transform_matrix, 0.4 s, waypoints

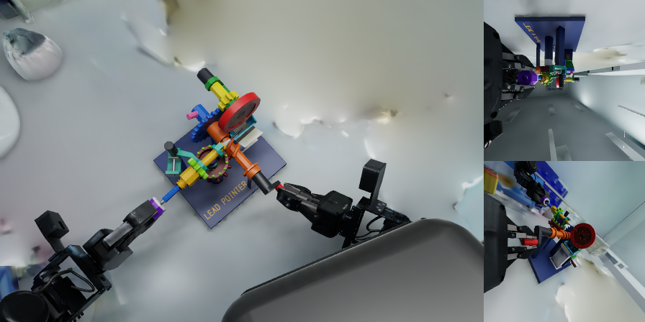R 256 -90 123, 72 61 -34, 25 -68 -69, 16. L 308 165 182, 38 -92 2, -1 2 100, 31. Camera 164 42 907, 23 -9 -97, -36 -93 0
right matrix: 0.646 0.252 0.720 0.256 -0.412 -0.679 0.607 -0.090 0.642 -0.689 -0.335 0.123; gripper: 0.016
left matrix: 0.925 -0.009 0.380 0.308 0.381 0.020 -0.925 0.165 0.001 1.000 0.022 0.182; gripper: 0.031

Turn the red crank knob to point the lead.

right matrix: 0.647 0.252 0.719 0.256 -0.411 -0.679 0.608 -0.090 0.642 -0.689 -0.336 0.123; gripper: 0.000
left matrix: 0.925 -0.009 0.380 0.311 0.380 0.020 -0.925 0.159 0.000 1.000 0.022 0.181; gripper: 0.006
